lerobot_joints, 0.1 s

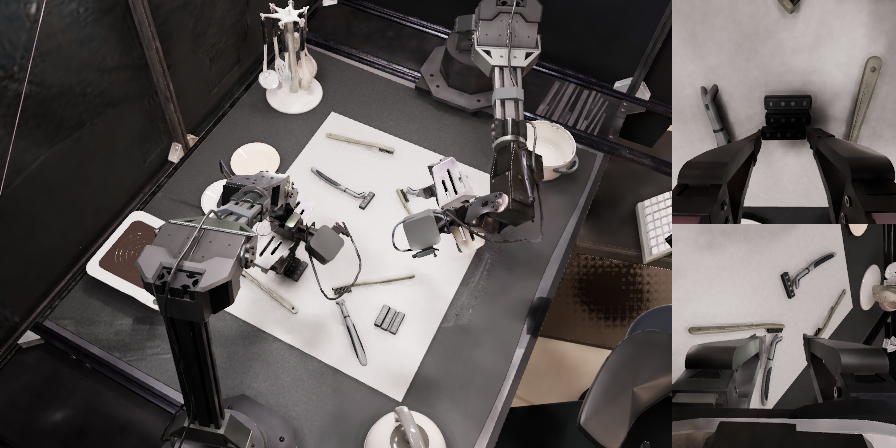R joints 24 45 -36 -33 114 47, -75 -31 129, 64 -27 -72, 63 -35 70, 28. L joints 18 14 26 1 47 106, 113 121 20, 0 -2 -100, 2 100 -2, 40. Camera -244 589 989, 27 -49 -83, -88 -48 0
{"right_j1.pos": 23.6, "right_j2.pos": 44.5, "right_j3.pos": -35.6, "right_j4.pos": -33.1, "right_j5.pos": 113.8, "right_j6.pos": 46.6, "right_grip.pos": 50, "left_j1.pos": 17.8, "left_j2.pos": 14.2, "left_j3.pos": 26.3, "left_j4.pos": 0.8, "left_j5.pos": 47.0, "left_j6.pos": 106.1, "left_grip.pos": 71}

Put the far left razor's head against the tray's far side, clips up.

{"right_j1.pos": 23.6, "right_j2.pos": 44.5, "right_j3.pos": -35.6, "right_j4.pos": -33.1, "right_j5.pos": 113.8, "right_j6.pos": 46.6, "right_grip.pos": 49, "left_j1.pos": 17.7, "left_j2.pos": 14.4, "left_j3.pos": 26.5, "left_j4.pos": 0.8, "left_j5.pos": 47.2, "left_j6.pos": 106.0, "left_grip.pos": 0}
